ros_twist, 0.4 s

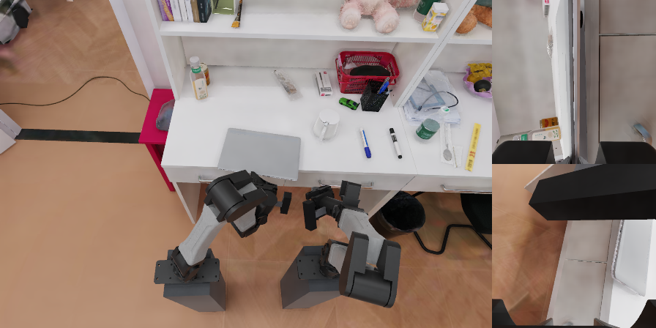R 250 -220 19, 57 49 -66, 70 13 70, 46. L 331 6 32, 95 -17 -26, -25 7 -97, 8. Camera -170 47 959, 51 -2 -86, -3 -100 0

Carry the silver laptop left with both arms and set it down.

right_twist: {linear: {x: 0.001, y: 0.000, z: -0.002}, angular: {x: 0.00, y: 0.00, z: 0.00}}
right_gripper: {position: 0.046}
left_twist: {linear: {x: -0.001, y: 0.001, z: -0.003}, angular: {x: -0.01, y: 0.00, z: -0.01}}
left_gripper: {position: 0.000}
